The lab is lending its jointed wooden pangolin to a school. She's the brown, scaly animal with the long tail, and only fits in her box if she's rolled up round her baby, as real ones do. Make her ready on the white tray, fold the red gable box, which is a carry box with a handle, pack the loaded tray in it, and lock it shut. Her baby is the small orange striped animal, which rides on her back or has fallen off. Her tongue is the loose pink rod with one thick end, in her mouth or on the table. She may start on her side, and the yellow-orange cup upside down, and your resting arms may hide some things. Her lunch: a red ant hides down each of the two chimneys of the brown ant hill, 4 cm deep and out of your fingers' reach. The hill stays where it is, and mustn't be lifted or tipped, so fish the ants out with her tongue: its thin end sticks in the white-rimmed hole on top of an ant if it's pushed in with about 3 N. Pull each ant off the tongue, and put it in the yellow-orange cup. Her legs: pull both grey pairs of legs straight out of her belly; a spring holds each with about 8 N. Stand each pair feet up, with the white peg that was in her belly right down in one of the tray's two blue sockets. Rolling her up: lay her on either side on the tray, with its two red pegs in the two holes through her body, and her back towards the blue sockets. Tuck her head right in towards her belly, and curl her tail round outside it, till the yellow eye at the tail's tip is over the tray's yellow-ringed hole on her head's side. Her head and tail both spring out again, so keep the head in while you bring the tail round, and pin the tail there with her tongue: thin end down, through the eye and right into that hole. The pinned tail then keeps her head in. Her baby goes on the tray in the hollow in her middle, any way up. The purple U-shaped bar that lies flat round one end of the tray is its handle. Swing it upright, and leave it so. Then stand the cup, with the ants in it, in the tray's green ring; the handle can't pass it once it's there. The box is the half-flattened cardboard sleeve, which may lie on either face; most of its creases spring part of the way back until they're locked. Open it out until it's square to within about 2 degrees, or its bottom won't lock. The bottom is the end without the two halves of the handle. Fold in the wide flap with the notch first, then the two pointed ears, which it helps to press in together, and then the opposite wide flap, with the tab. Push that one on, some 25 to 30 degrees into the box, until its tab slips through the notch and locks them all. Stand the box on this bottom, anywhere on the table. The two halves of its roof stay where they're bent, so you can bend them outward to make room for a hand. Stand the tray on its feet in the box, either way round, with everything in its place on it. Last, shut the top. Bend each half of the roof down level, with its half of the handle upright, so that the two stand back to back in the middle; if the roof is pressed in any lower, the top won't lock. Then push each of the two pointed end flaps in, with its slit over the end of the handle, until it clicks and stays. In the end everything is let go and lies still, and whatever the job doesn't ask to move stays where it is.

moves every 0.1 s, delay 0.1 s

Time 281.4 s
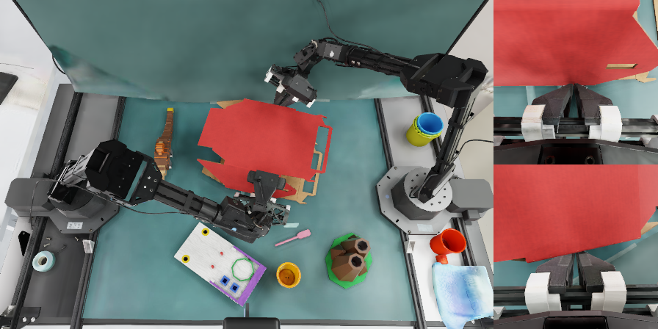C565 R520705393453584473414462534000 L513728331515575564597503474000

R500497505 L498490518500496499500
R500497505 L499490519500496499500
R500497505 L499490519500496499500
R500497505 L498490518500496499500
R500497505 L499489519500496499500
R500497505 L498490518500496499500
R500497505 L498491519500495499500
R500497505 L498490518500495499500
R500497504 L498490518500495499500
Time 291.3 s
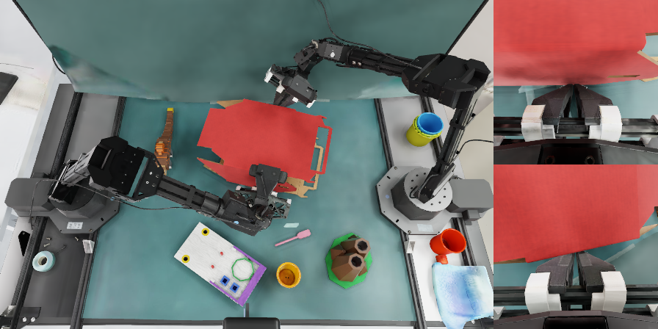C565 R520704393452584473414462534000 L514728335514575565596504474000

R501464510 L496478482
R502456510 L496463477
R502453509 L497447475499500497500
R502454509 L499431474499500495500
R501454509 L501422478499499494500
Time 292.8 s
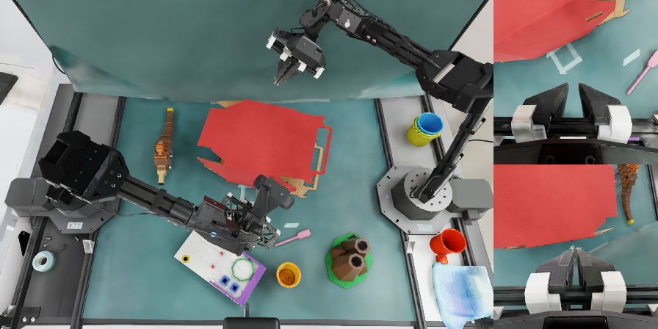C565 R520674393453584472414463534000 L503705312510585552577527441014

R500496507 L489479487493517507508
R501496508 L488478487493518506506
R501496508 L489478487493518506507
R500496507 L489479488493518505505
R500496507 L489479487493518505507
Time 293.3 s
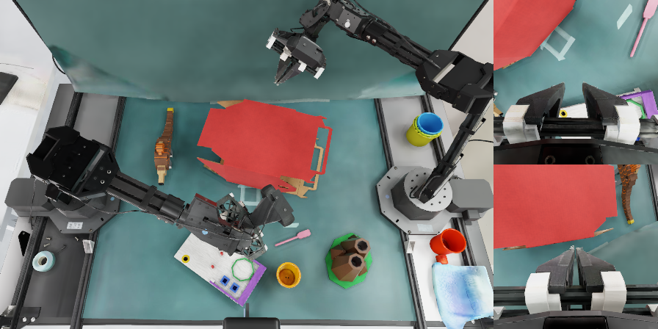C565 R520674393453584472414463534000 L498704306508591541551532420025

R501496508 L488479488493518505505
R501496508 L488479487493519504508
R501496508 L488480488493519504506
R500496508 L489480487492519503508
R501496508 L489481486492519503505
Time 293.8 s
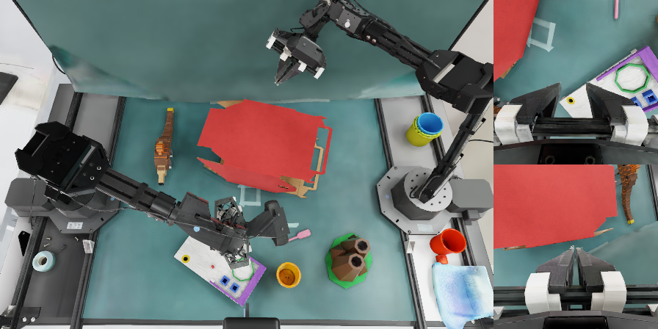C565 R520674393453584472414462534000 L493703301506595531520529406036

R501498507 L489480487492519503507
R501498506 L488480487492520502505
R501498506 L489480487492520502508
R501499506 L488480486491520502505
R501498506 L489481486491519501507
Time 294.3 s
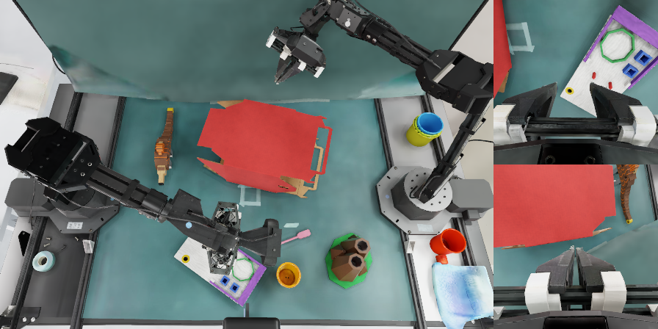C565 R520673393453584473414462534000 L488702295503598520486520403047

R501499506 L488482486491519501505
R501499506 L489482487491520500508
R501499505 L488484487491520501506
R501499504 L490486488491519500508
R501500503 L490490489491518501505
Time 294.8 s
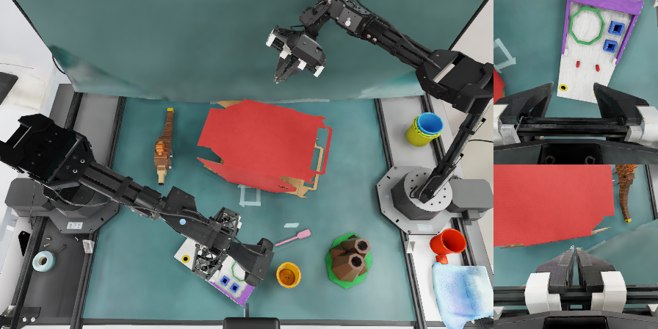C565 R520673394452584473414461533000 L484702289500600508455507411058

R501501502 L493497491493511499500
R501501502 L495503494496504498500
R501502502 L496505496498501497500
R501501502 L497500497498500497500
R501501502 L498501498498500497500
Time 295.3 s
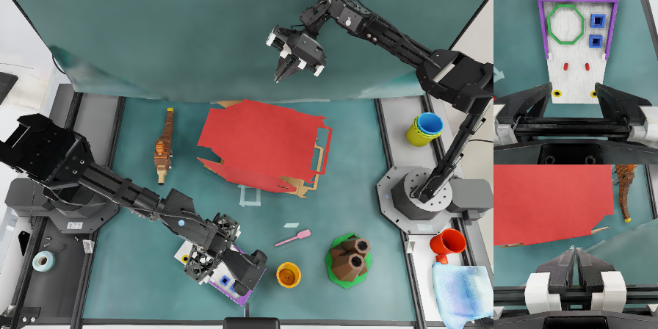C565 R520672394452584473414461533000 L481707287499600503443501418061

R501501501 L500501499
L500501499
R501502502 L499501499
R501501501 L499501500
R501501501 L499501500
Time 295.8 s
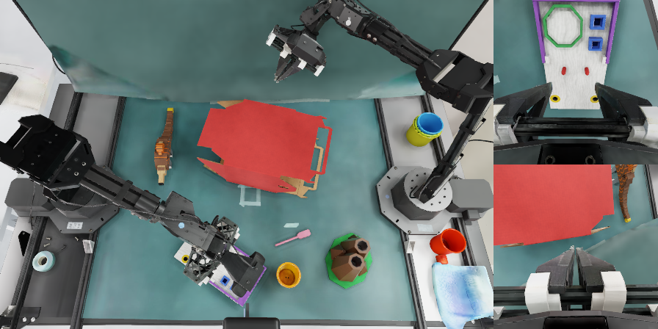C565 R520672394452584474414461533000 L481711286500600502443502418061

R500502501 L499501500
R501502502 L500498499
R501502502 L500496500
R501501501 L500493499
R501501501 L500492500
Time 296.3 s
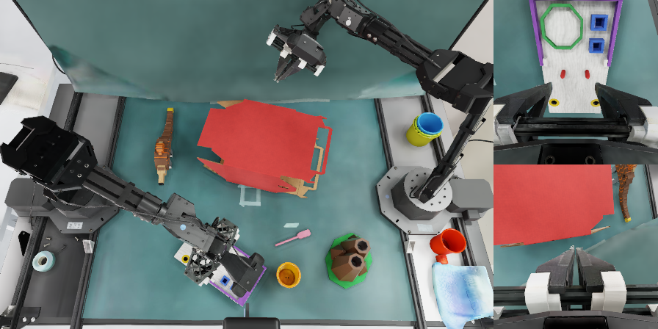C565 R520672394452584474414461533000 L480714286500600502443502418061

R501502502 L500492499
R501502502 L500492500
L500492499
R500502501 L500492499
L500492500
R500502501 L500491499
L500491500
R500502501 L500491499
L500491500
L500491500
L500491500
L500492499
L500491499
L501498498
L502504498
L501507498
L501505499
L500503499
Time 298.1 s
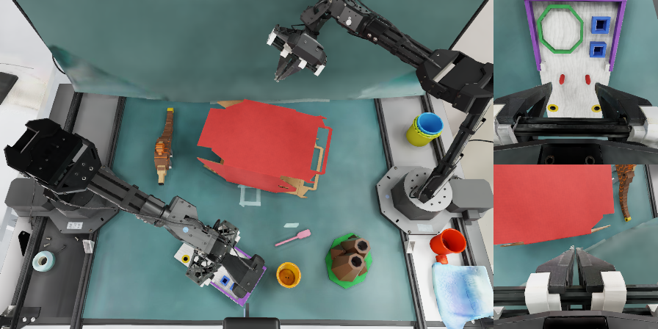C565 R520673395452584474414461534000 L481718286500600502443502418061

L500502499
L499501499
L499501499
L500498499
L500498499
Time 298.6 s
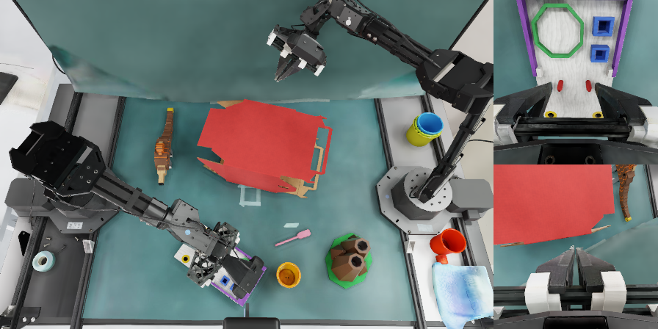C565 R520673395452584474414461534000 L481722286500600502443502418061

L501498499
L500498499
L500495500
L500494499
L500494499
L500495499
L500495499
L501494499
L501494499
L500494499
L500494499
L501494499
L501494499
L500495499
L500495499
L500494499
L500494499499499499460
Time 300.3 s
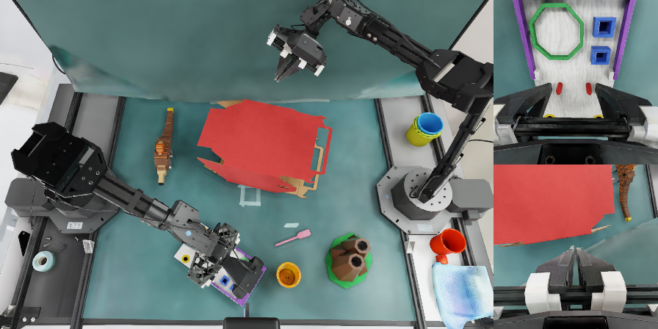C565 R520673395452584474414461534000 L480723286500600502443502418061

L500495499499499499460
L500495500499499499460
L501494500499499499460
L500495501499499499460
L500495500499499499460
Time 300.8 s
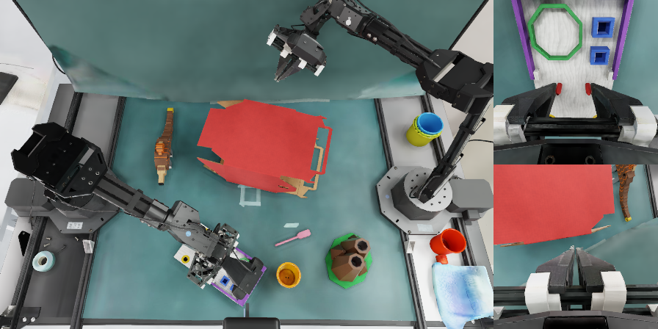C565 R520673395452584474414461534000 L480723286500600502443501418047

L500494500
L500495500
L500495500
L500495500
L500487500
L500480500
L501474501499498499490
L503468502498497497490
L504469503498489496490
L507471503497481495490
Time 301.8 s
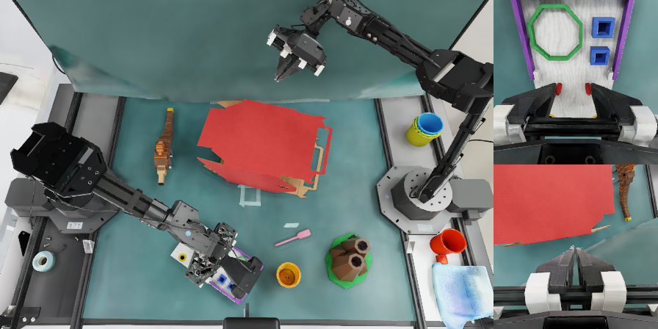C565 R520673395452584474414461534000 L478722287496600504444501417047

L508474506497477495490
L509475508497477495490
L509476509498477495490
L508477509498477495490
L507478509498477495490
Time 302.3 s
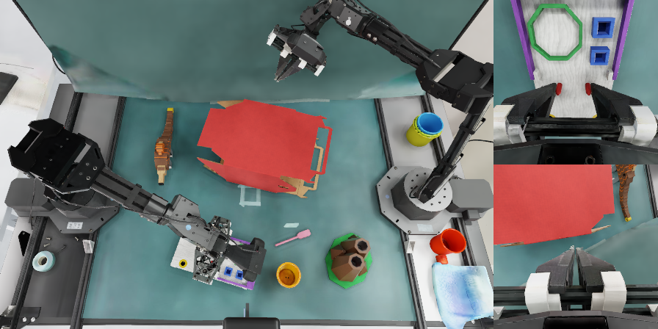C565 R520673395452584474414461534000 L479720289495600503474502404047

L507478509498477495490
L507479510498476495490
L506480510498477495490
L507479510498477495490
L507479509498477495490
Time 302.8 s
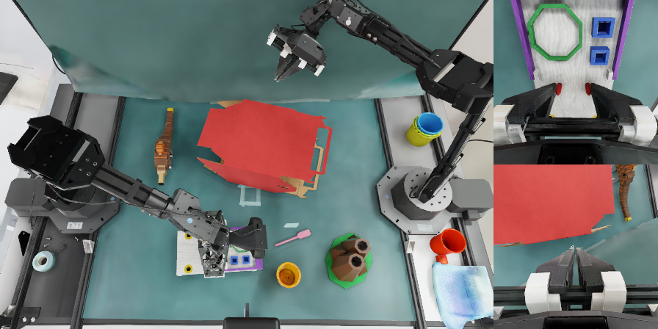C565 R520673395452584474414461534000 L480720292495600502508503400047

L508480510498477495490
L509481510498477496490
L512481511498477495490
L515481513498476495490
L518482513499476495490
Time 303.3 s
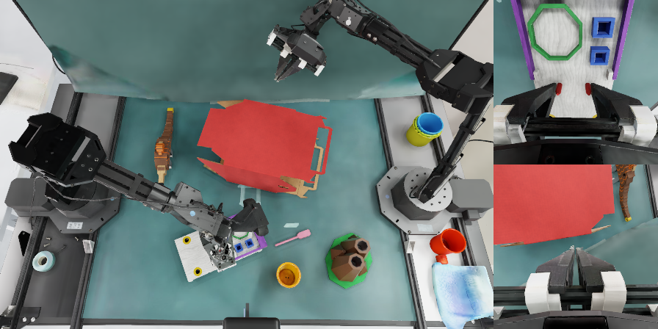C565 R520673395452584474414461534000 L481719295495600501541504409047

L522482512499477495490
L522485511499477496490
L522487511499477497490
L522487512499477496490
L522487512499477496490
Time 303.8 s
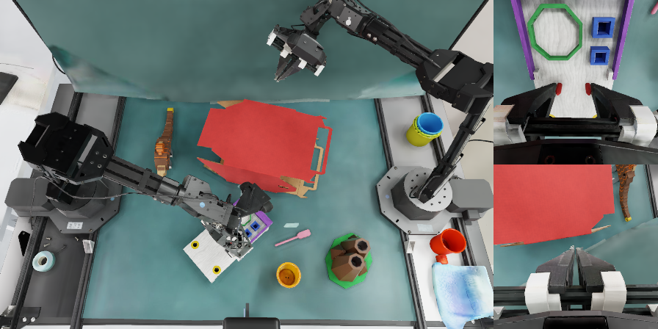C565 R520673395452584474414461534000 L487719299495600500569503428047

L522486512499477496490
L523486512499477496490
L522486512500477497490
L522486512500477497490
L519488511500480497490
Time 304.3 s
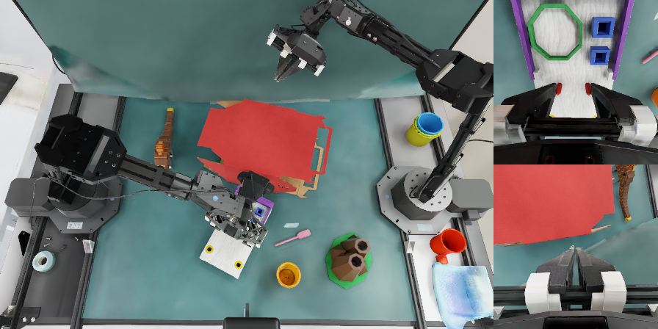C565 R520673395452584474414461534000 L494720302496600500590504456047

L518489510499482496490
L514491509499489496490
L511493506500495496490
L509493504500498496490
L509492503499498496490
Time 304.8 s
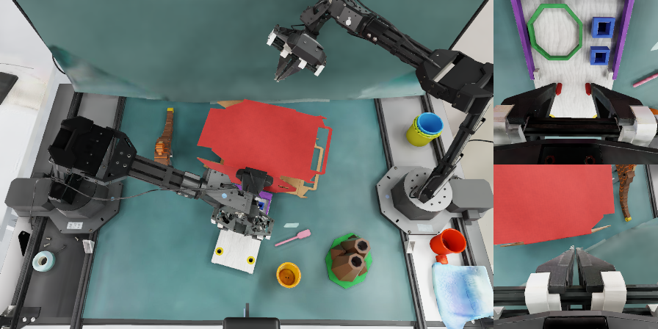C565 R520673395452584474414461534000 L497723305495600499596504472047

L507492503499498496490
L507495504500498496490
L505498503500499497490
L503498503
L502498504
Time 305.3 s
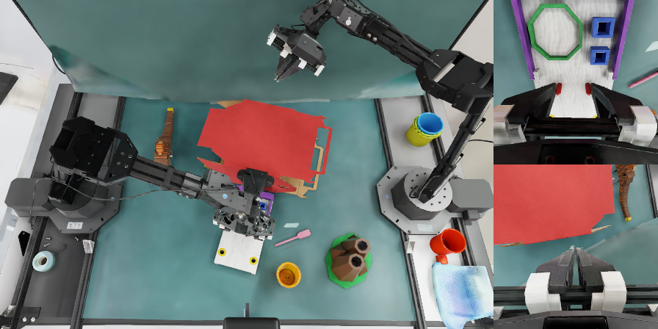C565 R520673395452584474414461534000 L499724304498600499596502472047

L503497504
L503497504
L502498503
L503497504
L503497504
L502498504
L502498504
L503497504
L502498504
L503497504
L502498504
L502497504
L503497504
L502497504
L502498504500499498516
L503497504500498498516
L503497504500499498513
L499498505
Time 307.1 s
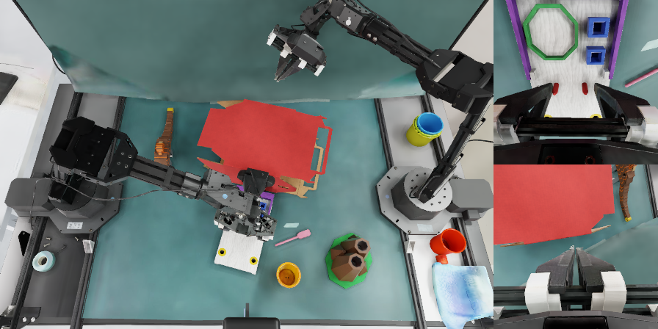C565 R520673395452584474414461534000 L500723304500600498596500472059

L497498505
L498498505
L498498505
L498498505
L498498505
L497485505
L496472504
L496461503
L501450502
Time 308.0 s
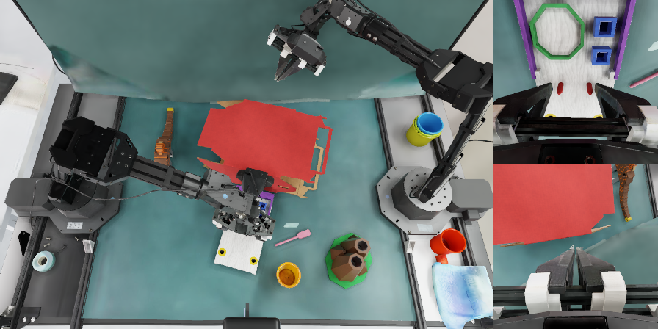C565 R520673395452584474414461534000 L498723304496600499596504472060

L499441502499498495500
L493440503499498495500
L483445507499497495500
L474452510499496495500
L466459513500495496500
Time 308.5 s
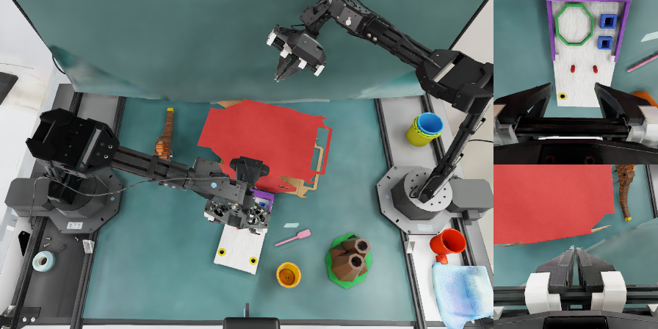C565 R520673395452584474414461534000 L494708305496600499596504474060

L475468512500496497500
L474470513500496497500
L470471514500496497500
L465468516500495497500
L474473514500496497500
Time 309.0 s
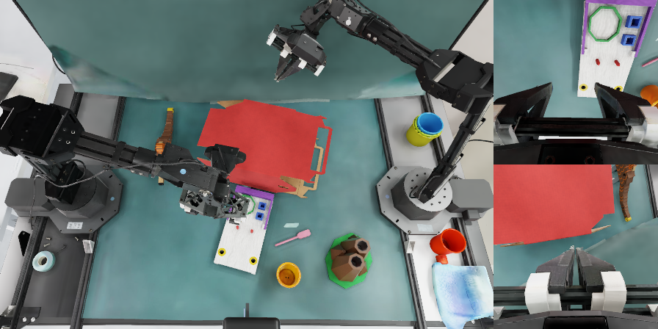C565 R520673395452584474414461534000 L481699309497600499597503477060

L473476515500496498500
L469476518500495498500
L463473520500494498500
L473478516500495497500
L475483520500496498500
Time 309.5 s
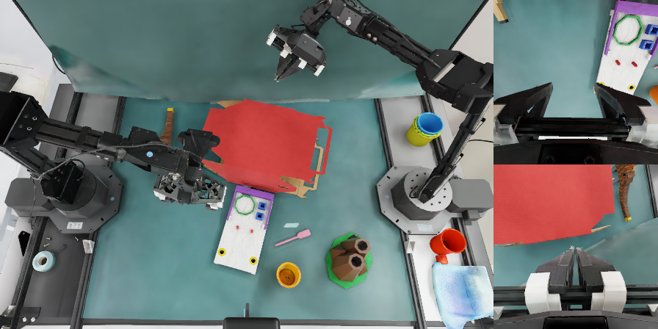C565 R520673395452584474414461534000 L469691314497600499598503482060

L472486526500495499500
L468485531500495499500
L476487524500496498500
L479491526500496498490
L479495531500496499490
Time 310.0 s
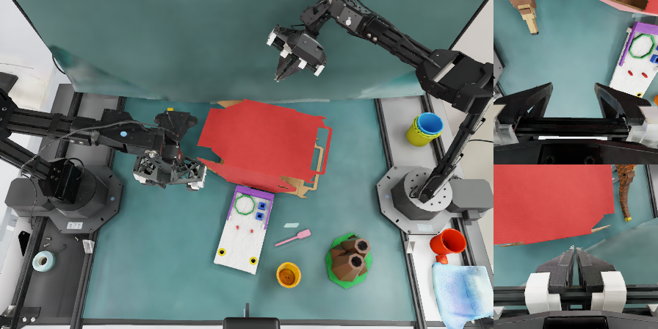C565 R520673395452584474414461534000 L459688323498600499599502487059

L476496538500495499494
L482496528500496499500
L482497528500496499493
L480498531500496499493
L477499538500495499500
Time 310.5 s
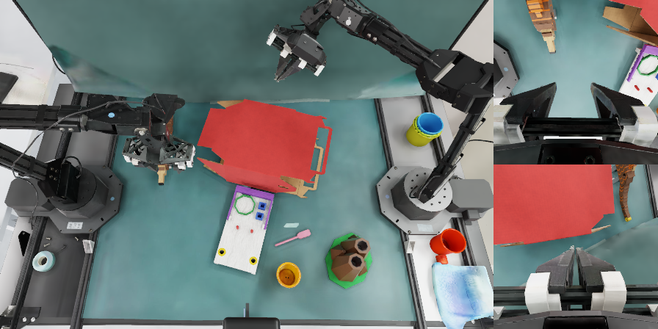C565 R520673395452584474414461534000 L451688335497600499599502490047

L483498529500496499500
L483499528500496499493
L482499530500496499493
L479500537500495499500
L483498528501495498500
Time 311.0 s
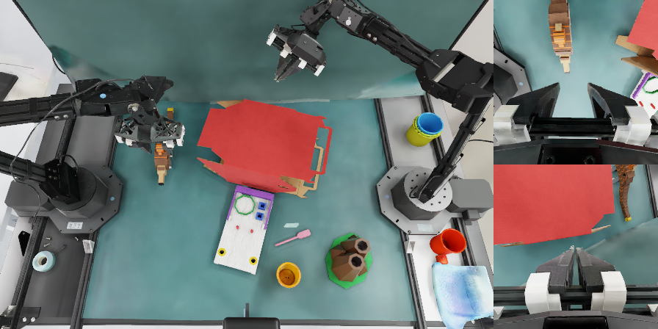C565 R520673395452584474414461534000 L444689349497600498600503494039

L487505522501496498500
L490510518
L491512518
L492510515
L495510509
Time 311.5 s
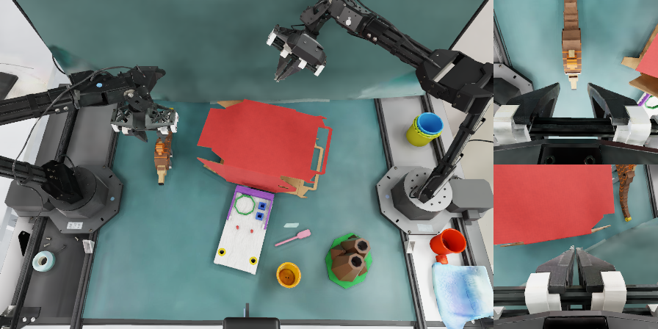C565 R520673395452584474414461534000 L440693358499600499600501497039

L497510506
L498509505
L497508505
L497507504
L498506504
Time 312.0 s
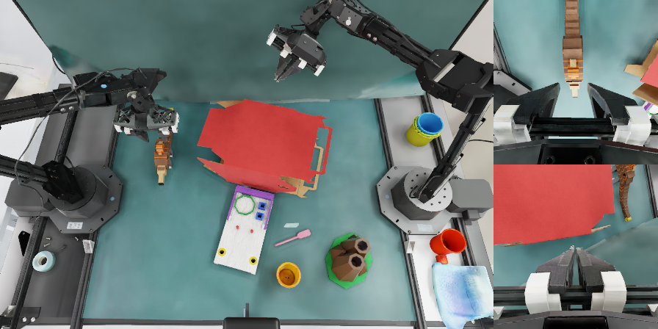C565 R520673395452584474414461534000 L439697361499600498600501497039

L497507504
L497505503
L498502503
L497500501
L497499501
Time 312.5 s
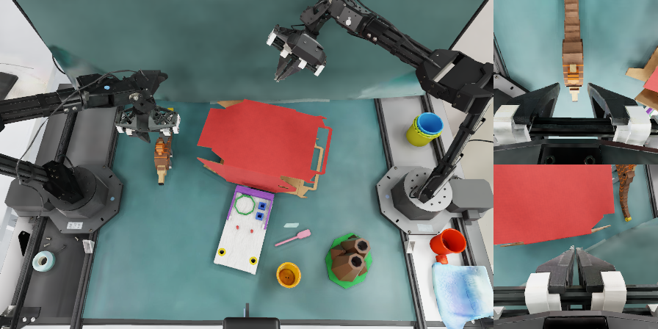C565 R520673395452584474414461534000 L439700361499600498600501497039

L497499501
L497499502
L497499501
L497499501
L497498501
L498498501
L498498501
L497498501
L497498501
L497498501
L498498502
L498498501
L498498501
L498498501
L498498501
L498505500500497500500
L498512499501496501500
L499514500501496501500
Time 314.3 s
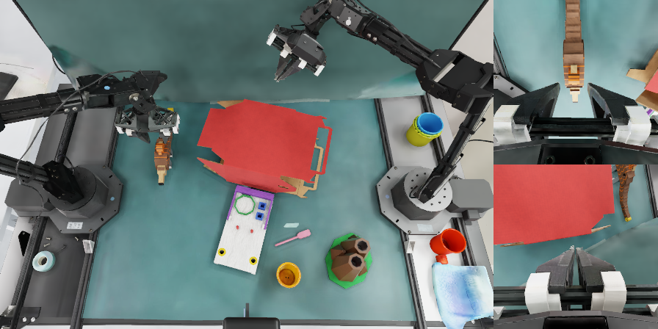C565 R520673395452584474414461534000 L439701362498600498600502499039

L499512499
L499510499
L499509499
L499509499
L500508499
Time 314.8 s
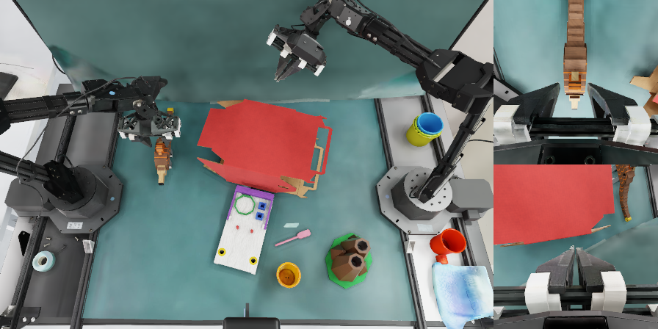C565 R520673395452584474414461534000 L439706362498600499600502501039

L499506499
L499506499
L499507499
L500505499
L499503499
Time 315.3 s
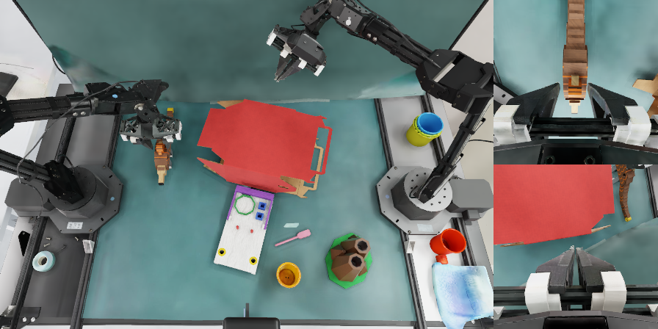C565 R520673395452584474414461534000 L439709362498600499600502501039

hold
hold
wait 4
L500499500500500500492
L500499500500500499492
L500499500500500499484
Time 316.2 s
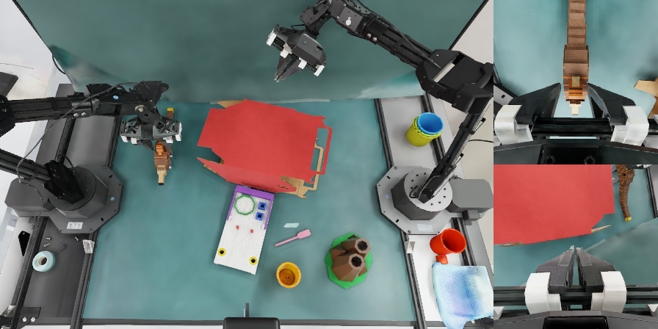C565 R520673395452584474414461534000 L438710361497600499600503501034

L501499500500500499484
L501498500500500499484
L501498500500500499487
L501498501500500499488
L501498500500500499489
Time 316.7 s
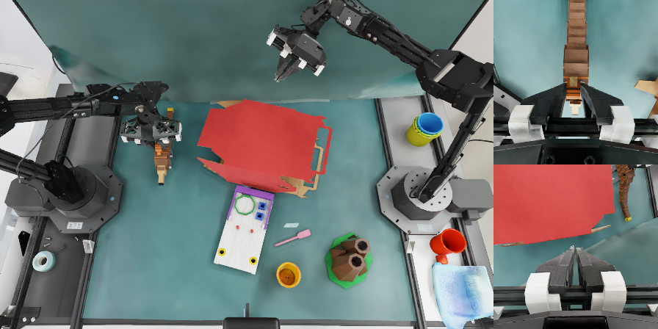C565 R520673395452584474414461534000 L438710361497600499600503502017

L501498501500500499493
L501498500500501500493
L501498500500501499493
L501498501
L501498501
